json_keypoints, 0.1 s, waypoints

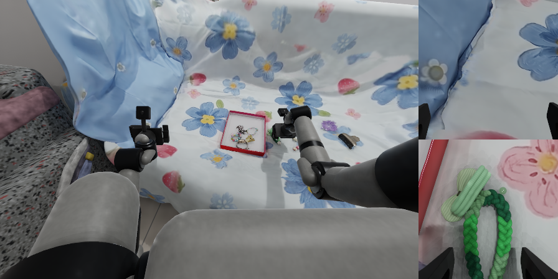R 638 -302 37, 46 3 -89, 4 -100 -1, 50. L 540 272 181, 93 1 -37, 1 -100 0, 89. Base. Camera 60 62 617, 69 -1 -72, -1 -100 1
{"right": {"points": [582.2, -305.6, 143.6, 636.4, -266.8, 37.8, 639.5, -337.0, 37.0]}, "left": {"points": [428.7, 271.6, 225.6, 540.4, 218.0, 180.7, 539.8, 326.8, 181.3]}, "base": [0.0, 0.0, 0.000]}

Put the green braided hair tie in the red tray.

{"right": {"points": [581.3, -305.5, 138.3, 636.4, -266.8, 32.8, 640.3, -337.8, 32.8]}, "left": {"points": [428.7, 271.7, 225.3, 540.4, 218.0, 180.5, 539.9, 326.8, 181.1]}}
